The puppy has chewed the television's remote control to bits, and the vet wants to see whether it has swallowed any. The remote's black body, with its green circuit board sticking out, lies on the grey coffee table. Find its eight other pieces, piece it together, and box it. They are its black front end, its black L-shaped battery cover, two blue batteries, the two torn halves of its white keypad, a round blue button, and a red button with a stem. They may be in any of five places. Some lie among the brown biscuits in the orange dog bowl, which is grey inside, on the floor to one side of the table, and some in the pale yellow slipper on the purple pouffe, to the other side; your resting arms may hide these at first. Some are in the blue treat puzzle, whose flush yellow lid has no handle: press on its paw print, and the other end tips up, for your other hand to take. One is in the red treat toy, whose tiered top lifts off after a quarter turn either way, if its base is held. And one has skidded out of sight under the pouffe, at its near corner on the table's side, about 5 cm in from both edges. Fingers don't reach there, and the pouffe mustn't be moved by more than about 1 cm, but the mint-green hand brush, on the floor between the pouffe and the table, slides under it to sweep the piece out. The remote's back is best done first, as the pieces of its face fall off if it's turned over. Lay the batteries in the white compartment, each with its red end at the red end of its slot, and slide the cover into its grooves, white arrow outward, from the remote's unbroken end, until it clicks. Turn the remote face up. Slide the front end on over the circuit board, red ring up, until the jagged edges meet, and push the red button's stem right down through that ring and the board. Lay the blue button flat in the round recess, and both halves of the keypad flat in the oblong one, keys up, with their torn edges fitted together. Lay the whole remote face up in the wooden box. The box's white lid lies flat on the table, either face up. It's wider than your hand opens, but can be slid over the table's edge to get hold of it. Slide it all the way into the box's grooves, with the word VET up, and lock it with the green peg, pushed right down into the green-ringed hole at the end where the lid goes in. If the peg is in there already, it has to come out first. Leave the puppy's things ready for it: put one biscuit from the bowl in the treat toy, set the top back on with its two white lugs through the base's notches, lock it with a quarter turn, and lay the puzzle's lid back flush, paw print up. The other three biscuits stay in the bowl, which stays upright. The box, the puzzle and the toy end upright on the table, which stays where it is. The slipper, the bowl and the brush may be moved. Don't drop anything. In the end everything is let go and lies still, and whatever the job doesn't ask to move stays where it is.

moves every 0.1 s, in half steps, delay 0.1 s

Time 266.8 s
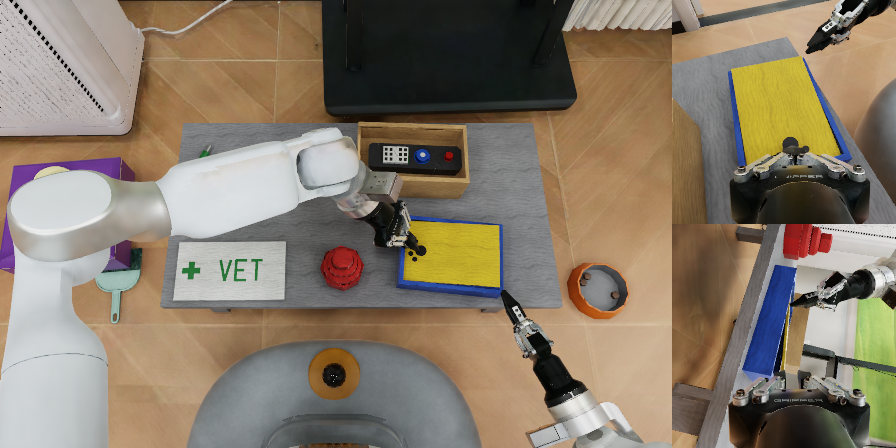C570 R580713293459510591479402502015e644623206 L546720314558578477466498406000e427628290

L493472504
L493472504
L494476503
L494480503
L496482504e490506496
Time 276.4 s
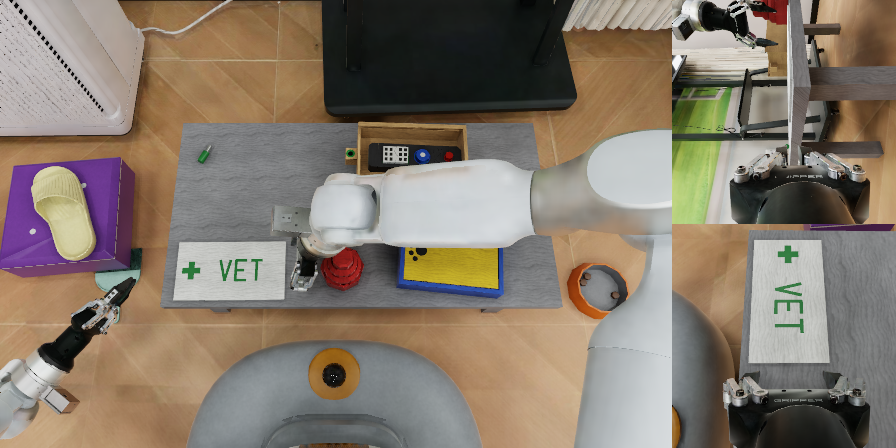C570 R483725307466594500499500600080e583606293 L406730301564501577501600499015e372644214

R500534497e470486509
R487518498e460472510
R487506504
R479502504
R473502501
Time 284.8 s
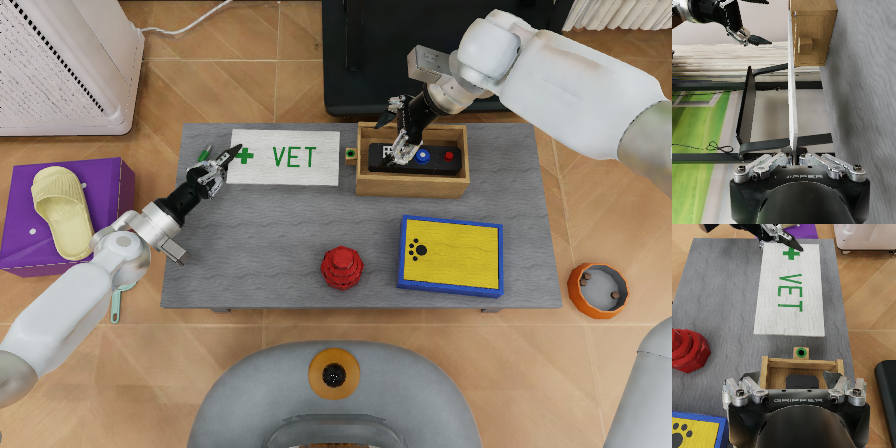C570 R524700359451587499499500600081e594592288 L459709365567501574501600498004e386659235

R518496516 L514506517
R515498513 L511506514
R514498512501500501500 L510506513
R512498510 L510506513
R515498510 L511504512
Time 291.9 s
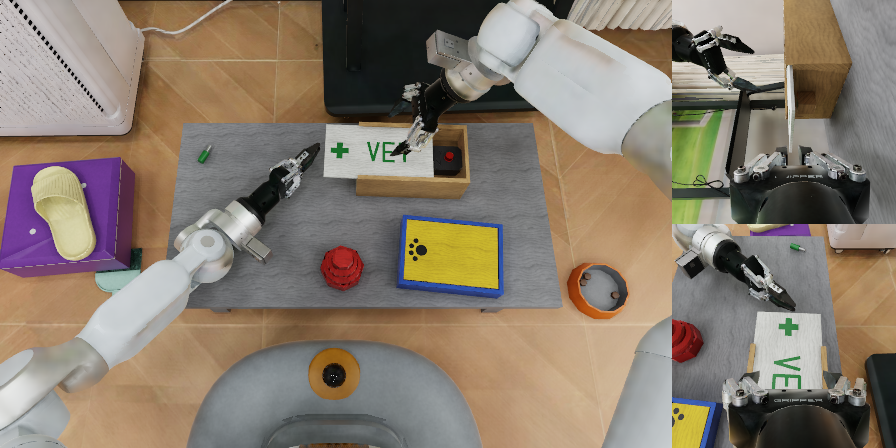C570 R529698364451587500499500600081e595594288 L495711365567502574501600497015e399670240

L439504491479492478500
L444506496475490477500
L448506497474490475500
L448504497475490474500
L446504499477488475500
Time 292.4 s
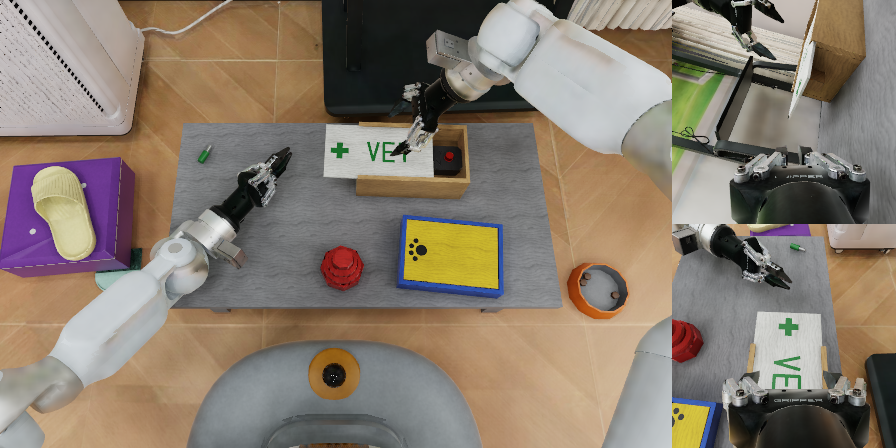C570 R529698364451587500499500600081e595594288 L481712364562504579524594476015e393668233

L448506497475488477500
L449504499474490475505
L449504499474490475505
L446504499475490477505e486494474
L448504497477490475500e488494473
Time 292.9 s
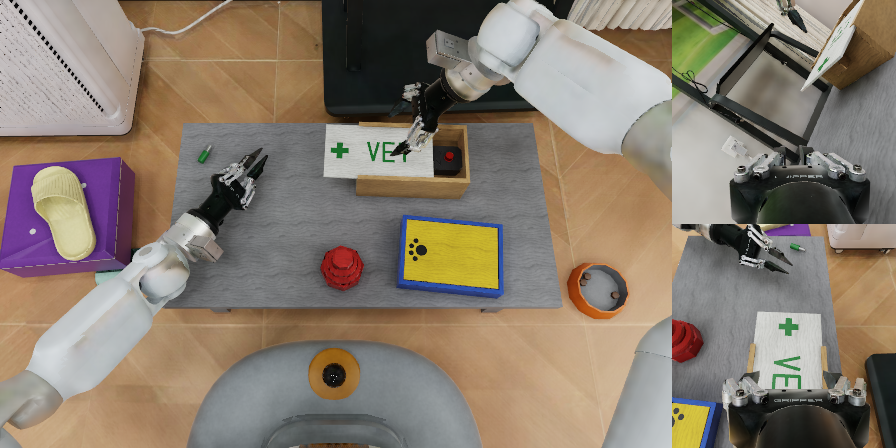C570 R529698364451587500499500600081e595594288 L468714364555511583547578459019e389666228

L445502500475490474500
L446504499474490475500
L445502500475490477500
L446506499475490477500
L445506500475488477500
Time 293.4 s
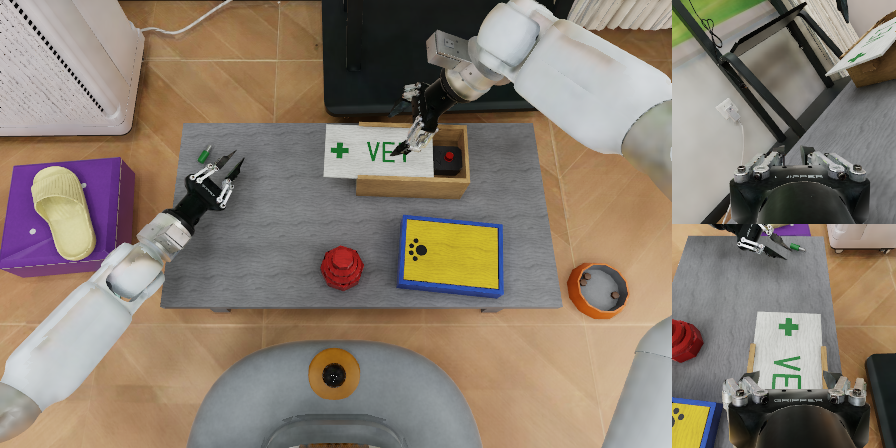C570 R529698364451587500499500600081e595594288 L455716364551518584567553448021e385663223

L446506499475488477500
L448506500475490477500
L445506500474490475500
L445506500476490478505
L453508500481492483505e496496490
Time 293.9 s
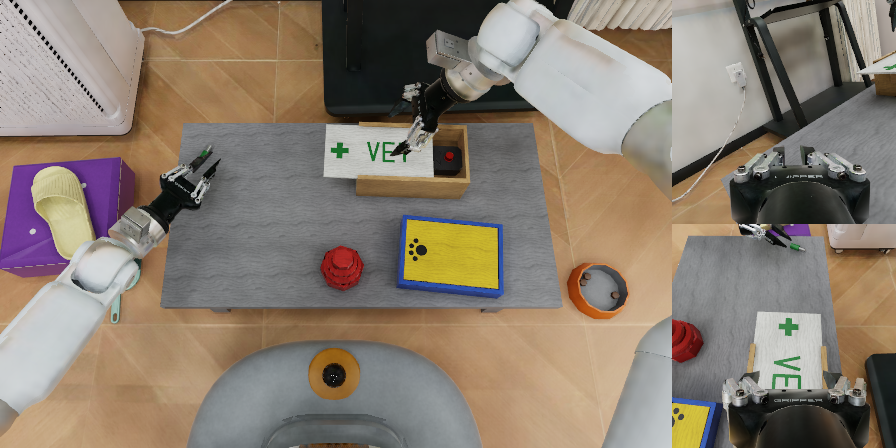C570 R529698364451587500499500600081e595594288 L442717364549526583581523446021e382660221

L462508500485492487500e499500490
L476504501490494493500
L484502498492498494500
L482502498490496493500
L476502501492496494500
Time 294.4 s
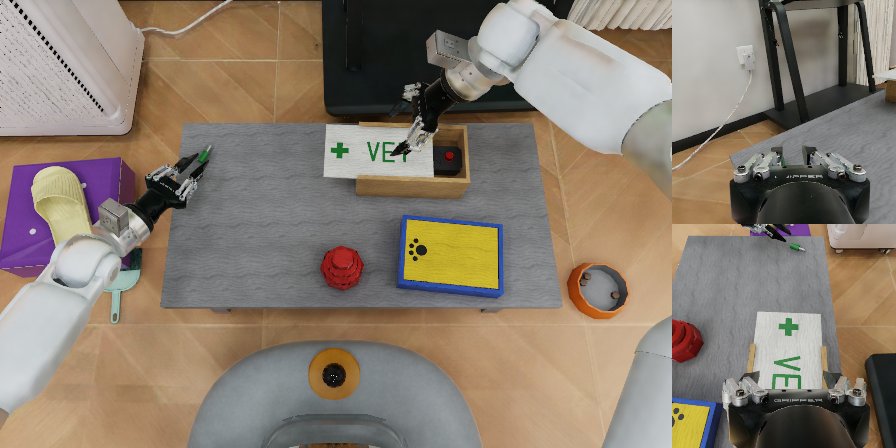C570 R529698364451587500499500600081e595594288 L436718364548531582585508448025e381659220

L482502501493496493500
L479504501493496493500
L480502500492496494500
L482504501493498496500
L490500501
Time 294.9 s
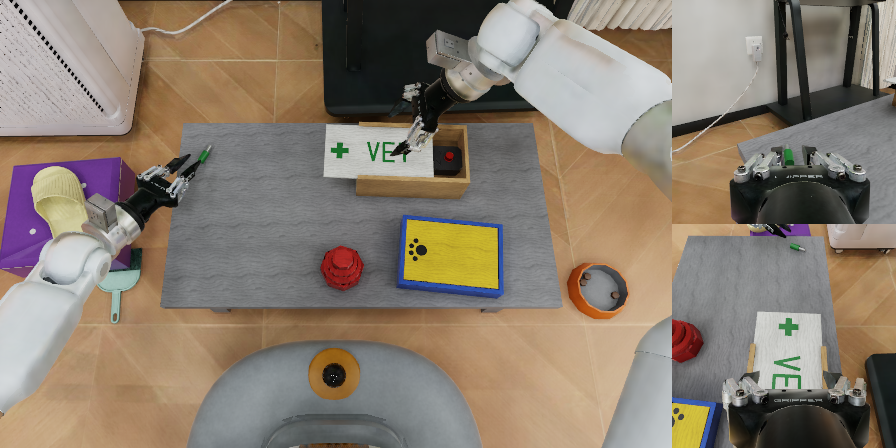C570 R529698364451587500499500600081e595594288 L432719364548533581586499450025e381658220

L493500501
hold
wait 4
L504512510500494500500
L510526516500492500500
L515532513499492499500
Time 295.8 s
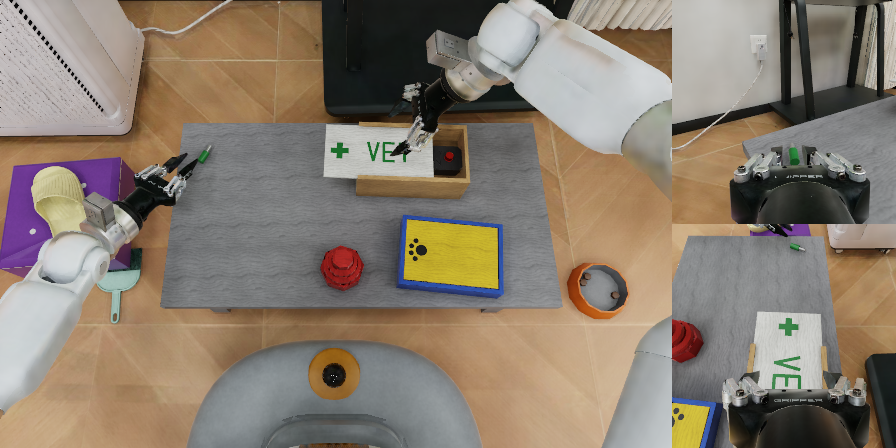C570 R529698364451587500499500600081e595594288 L431720365546533583588499452025e381659220

L508524509
L507518507
L505518509
L505518509
L507516507
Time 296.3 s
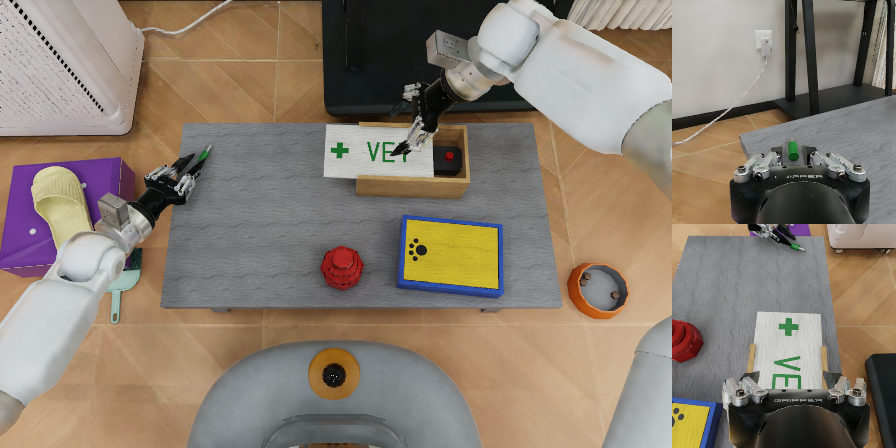C570 R529698364451587500499500600081e595594288 L433725368543533584589498455025e385663222

L507516507
L508516506
L507512504
L506508503500500500474
L504504502500500500474
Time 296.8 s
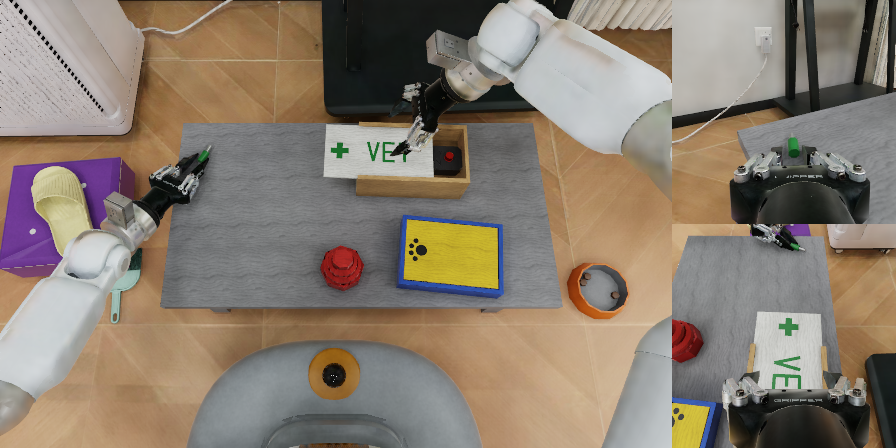C570 R529698364451587500499500600081e595594288 L433728369543533584589498455021e387664224

L504504499500500500484
L503504500500500500487
L503504500500500500487
L503504500499500501487
L501502499
L503502497
hold
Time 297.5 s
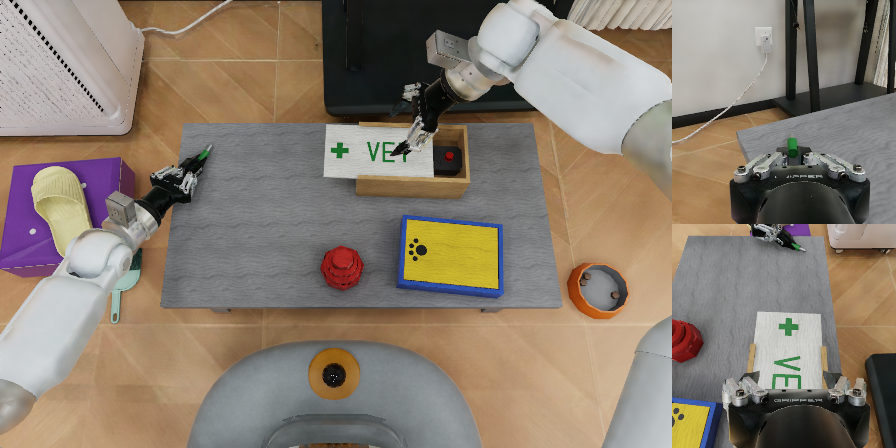C570 R529698364451587500499500600081e595594288 L434728370543534584589498455013e387665224

hold
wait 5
L500486500501502501490
L501468499503502506490
L511464500505510517490
L524466502509520527490
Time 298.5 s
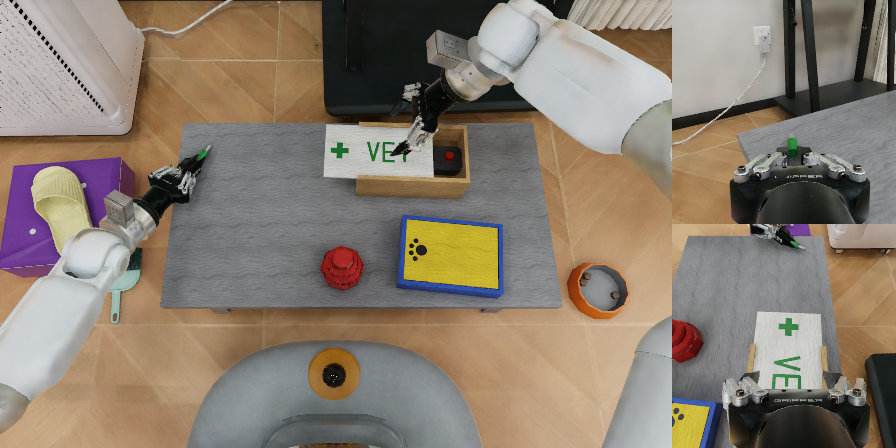C570 R529698364451587500499500600081e595594288 L434726369543536583589502454013e385663224

L527472505511522531490
L527478505509520530490
L528480504509520530490
L525480503511520529490
L525480503509520527490
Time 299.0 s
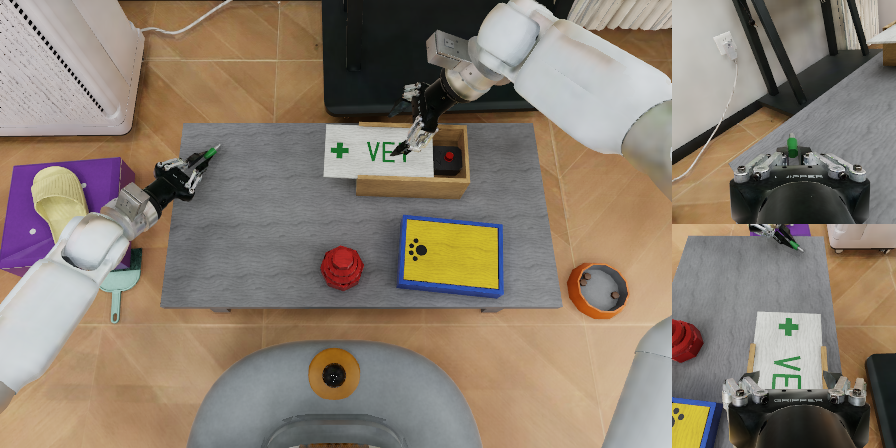C570 R529698364451587500499500600081e595594288 L439722368546543578574530440013e382658227

L527482502508520528490
L528480504511520529490
L528480504511520529490
L527482502508520528490
L527480502509522527490
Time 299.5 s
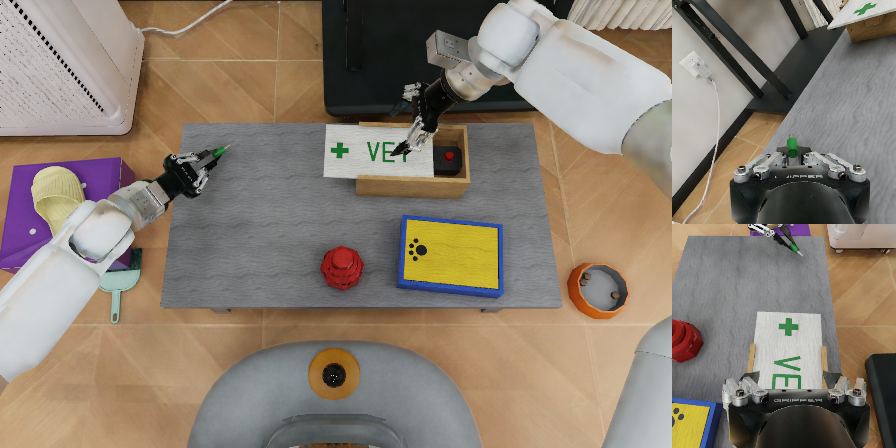C570 R529698364451587500499500600081e595594288 L445721368546550573551552432013e380654231

L527480502511522526490
L525482501508524526490
L528480501508524526490
L527478505511524526490e502494517
L528482501511524526490e505496517
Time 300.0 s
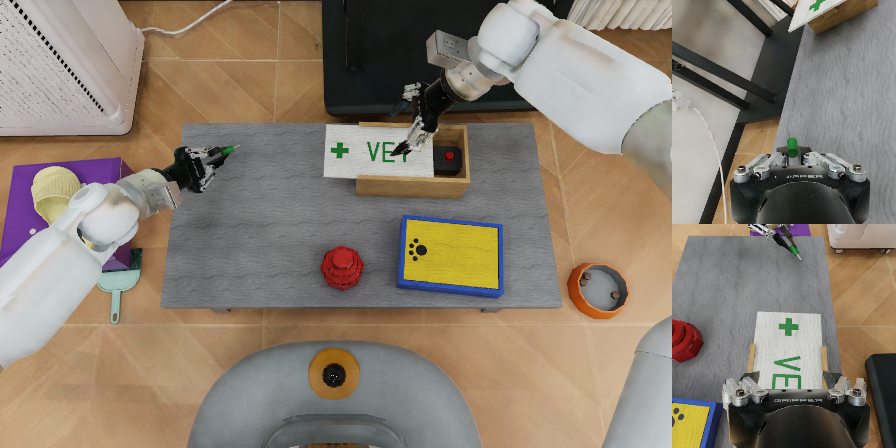C570 R529698364451587500499500600081e595594288 L450719367547557567522567429013e380650236

L532480502509524524490
L532480502509526524490
L532480502508528523490
L531482501508528523490
L531482504509526524490
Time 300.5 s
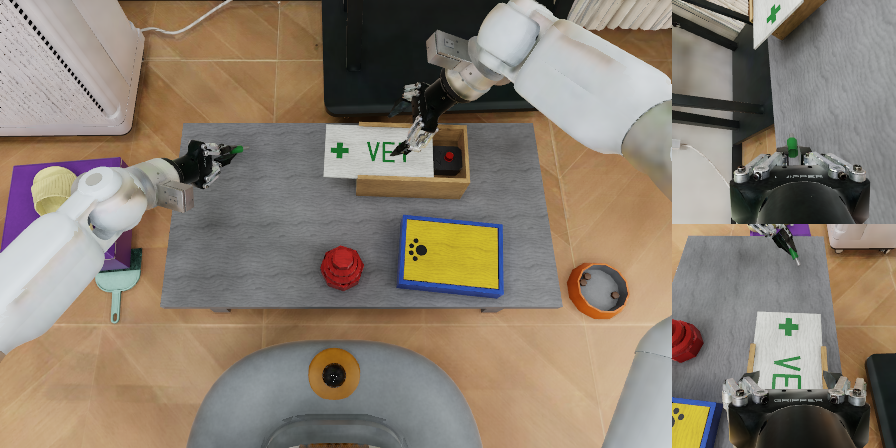C570 R529698364451587500499500600081e595594288 L455716367546564561489573433013e380648240

L531484501508528523490
L534482501509528521490
L527482502509528521490
L531484498508530523490
L530484502509528521490
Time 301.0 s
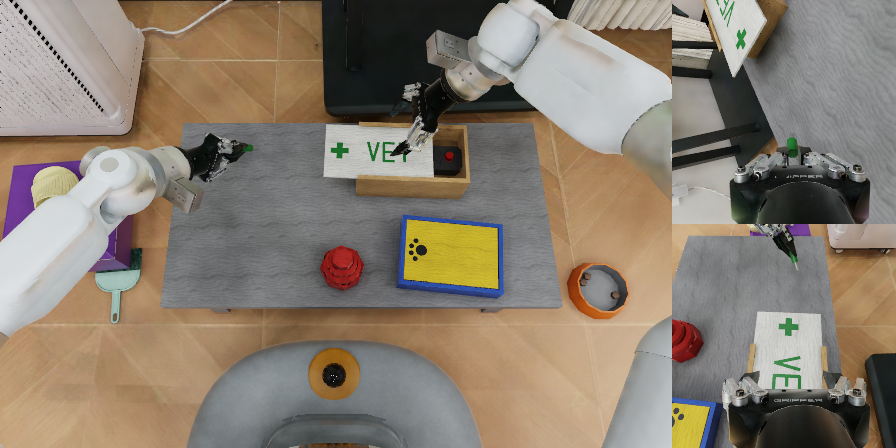C570 R529698364451587500499500600081e595594288 L460714366546570555458572445013e382645246

L530484502508528520490
L530486499508530520490
L527482502509530521490
L525486501508530520490
L527484502508530520490
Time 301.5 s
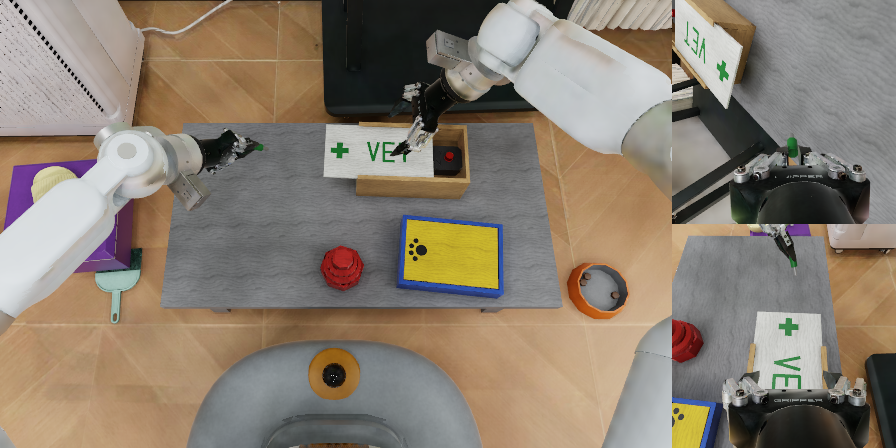C570 R529698364451587500499500600081e595594288 L466712366545575549432564465013e384642252

L524486502508530520490
L524484502508530517490
L524486502508530517490
L524486502508532517490
L528484501508532517490
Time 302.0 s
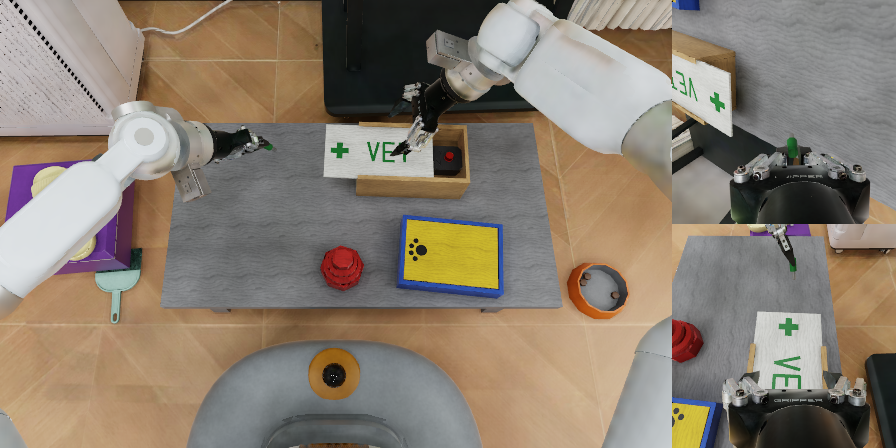C570 R529698364451587500499500600081e595594288 L471710365544580542415552490013e386639258

L525484503508532517490
L527484502507534516490
L524484502507532516490e513454537
L523484503507532516490e512446538
L521486502508534517490
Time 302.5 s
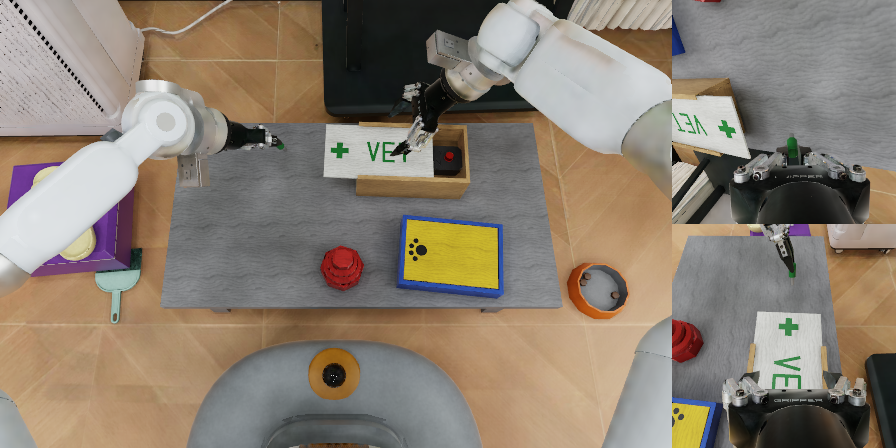C570 R529698364451587500499500600081e595594288 L476708365543584534410539519013e390632266

L521488502508532514490
L520488500507534516490e522412543
L517488500507534516490e527410543
L515486505508534517490
L514488503507534516490
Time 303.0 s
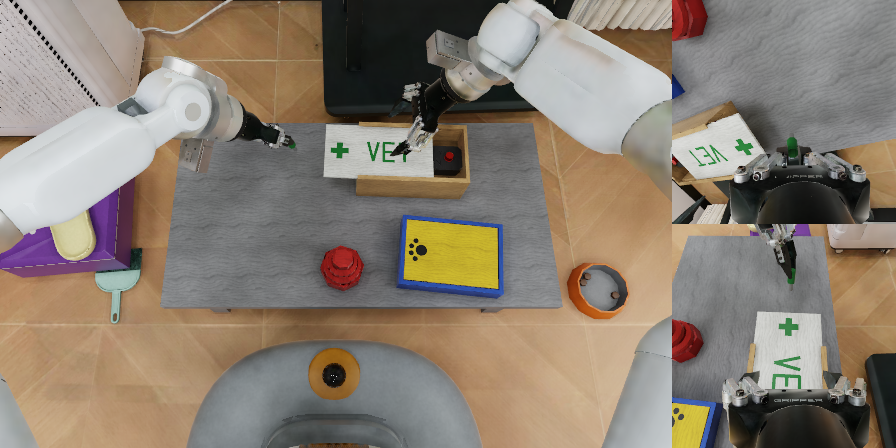C570 R529698364451587500499500600081e595594288 L482706364542587527416525548013e395615275

L518486502507534513490
L515486505507532513490
L518486502505532511490e542442526
L521486502505534511490e549434528
L514486506508536514490
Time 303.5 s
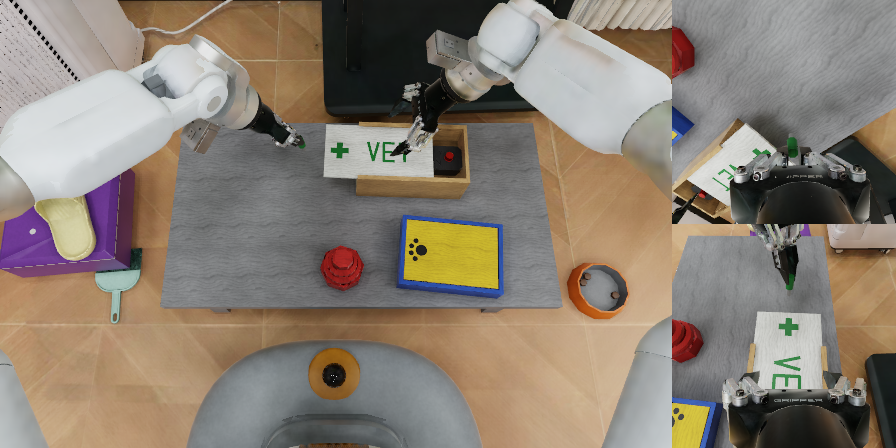C570 R529698364451587500499500600081e595594288 L488704363540590519433515573013e404604282

L514488506508534512490
L518486505507534510490
L511488506504518507490e542454515
L511488506504516504490e545452512
L504490507505522509490
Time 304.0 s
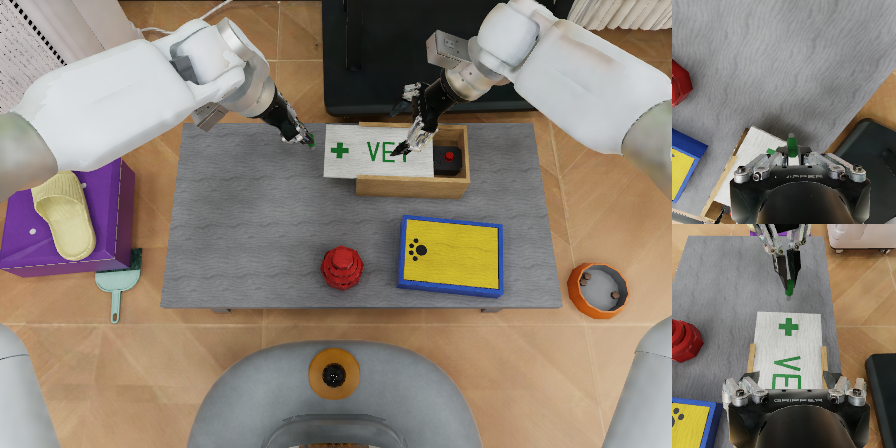C570 R529698364451587500499500600081e595594288 L492702363538592512454507589013e414594287

L507490507505522509490
L514488506504520507490
L514490503504520507490
L515488505506522506490
L508490506504514504490
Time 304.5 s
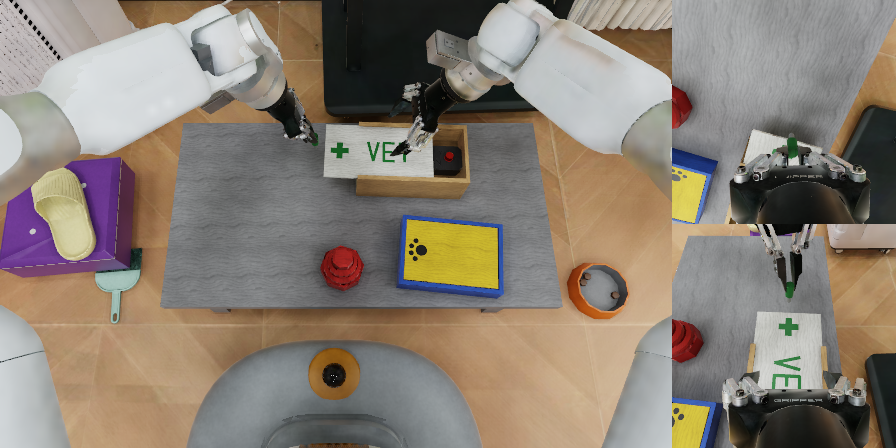C570 R529698364451587500499500600081e595594288 L494701363534594508473501596013e422589289

L503492506e516488502
L501494504
L501494504
L504494504
L506494503
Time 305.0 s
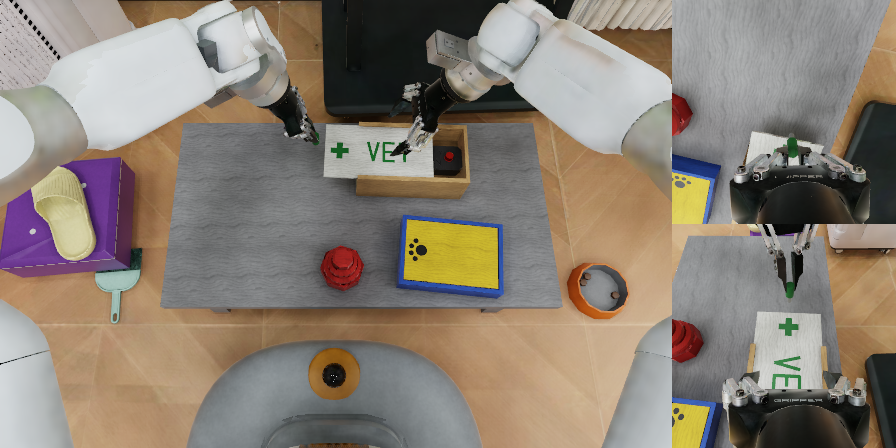C570 R529698364451587500499500600081e595594288 L494700363533594508477500597013e424587290

L504494504
L503496503
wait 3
L501512499
L501524499
L502534496
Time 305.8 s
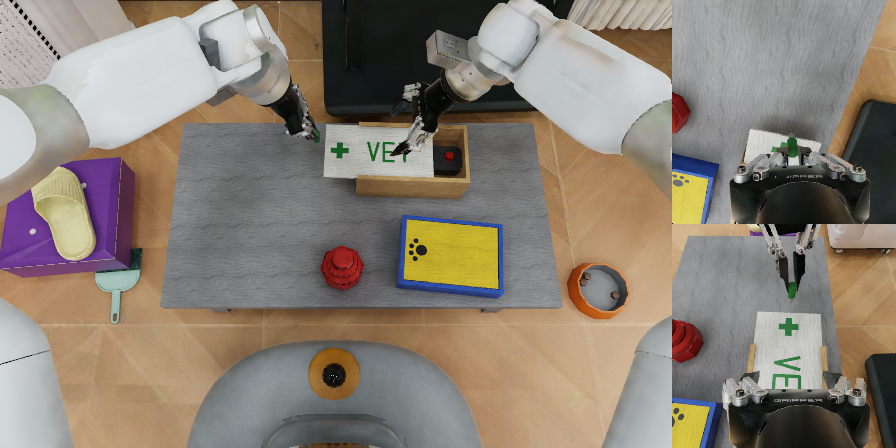C570 R529698364451587500499500600081e595594288 L495700364533594509477499597013e425588290

L502536496
L514524498
L528512498
L537502498
L537502498
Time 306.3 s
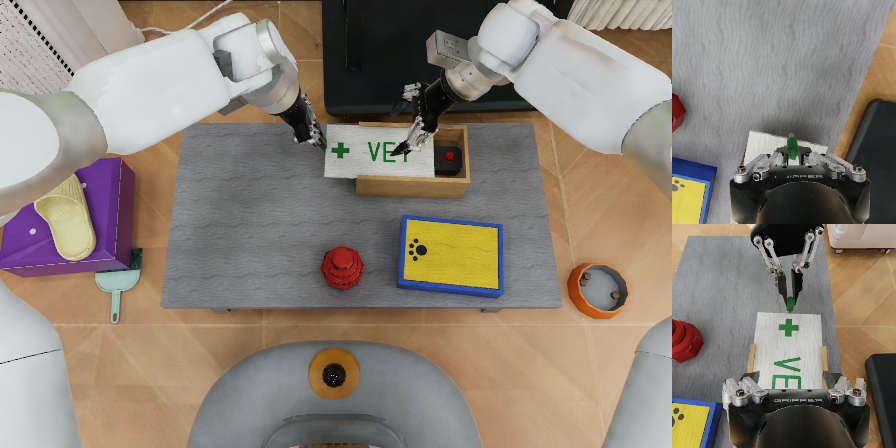C570 R529698364451587500499500600081e595594288 L499705364533594508477499597013e428591291

L537504498
L538504497
L535504497
L531504498
L521504499
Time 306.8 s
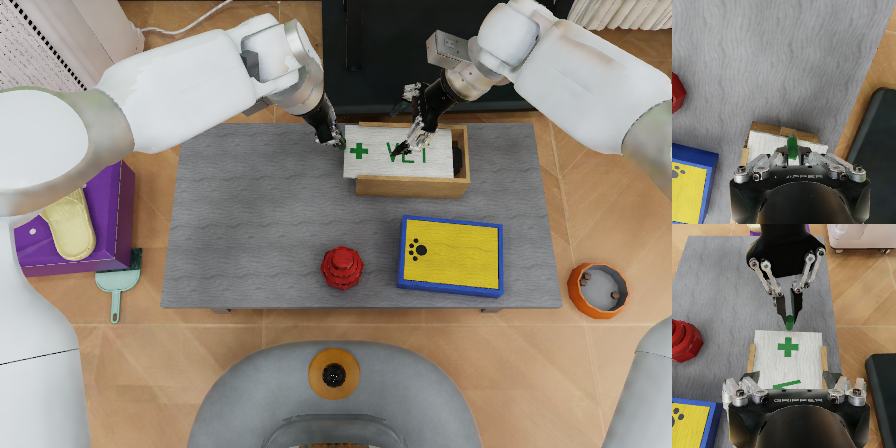C570 R529698364451587500499500600081e595594288 L508705363533594508477499597013e433592293

L518504499
L516504499
L517504498
L510504499
L510502499
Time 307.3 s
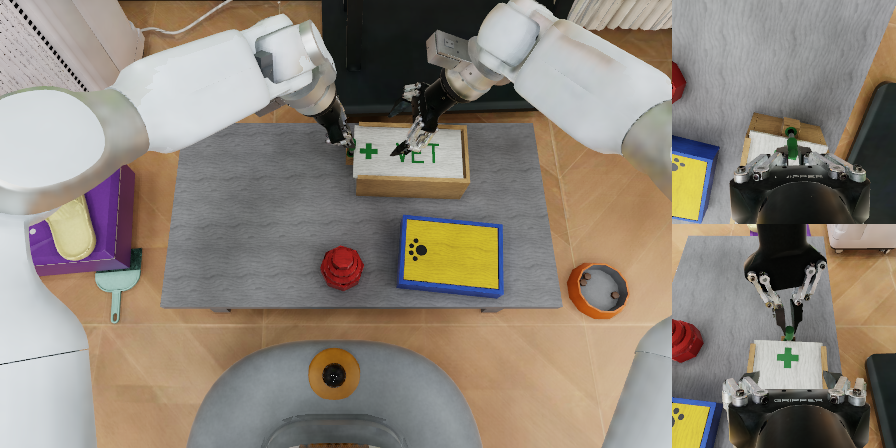C570 R529698364451587500499500600081e595594288 L512705363533594508477499597013e436593294

L513502499
L514504498e503514503
L509504497e499514501
L507502496
hold
